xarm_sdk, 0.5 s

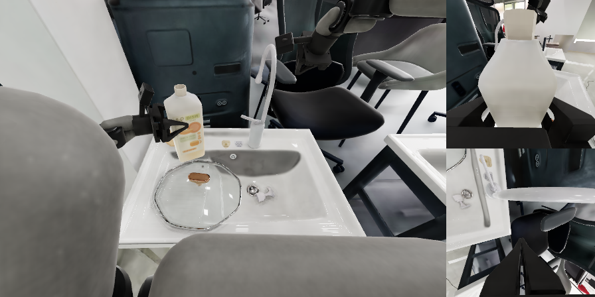R 607 -164 286, 45 10 -89, 89 2 46, 1. L 483 190 189, 44 -88 -15, -89 -45 0, 61. Base. Camera 65 58 500, 69 2 -72, 2 -100 0
right.set_servo_cartesian([606.8, -164.0, 286.0, 152.6, -4.5, 93.5])
right.set_gripper_position(9)
left.set_servo_cartesian([483.2, 189.7, 189.2, -179.1, -81.6, -64.3])
left.set_gripper_position(574)
base.move(0.0, 0.0, 0.0)

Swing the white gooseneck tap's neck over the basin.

right.set_servo_cartesian([612.2, -164.4, 284.8, 153.2, -3.5, 92.9])
right.set_gripper_position(13)
left.set_servo_cartesian([483.2, 190.0, 189.0, -179.1, -81.5, -64.3])
left.set_gripper_position(192)
